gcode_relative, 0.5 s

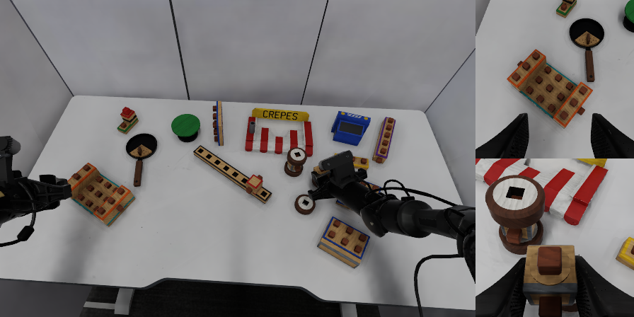R 412 -194 72, 75 31 -59, 44 -89 9, 31. L 236 346 251, 63 11 -77, 18 -98 0, 46. Camera 20 -8 695, 56 4 -83, 7 -100 0

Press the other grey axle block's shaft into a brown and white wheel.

T1 G91 G1 X11.7 Y-10.2 Z-9.5 A4.5 B-2.3 C-4.8 S0.0
T2 G91 G1 X0.0 Y0.0 Z0.0 A0.0 B0.0 C0.0 S47.6
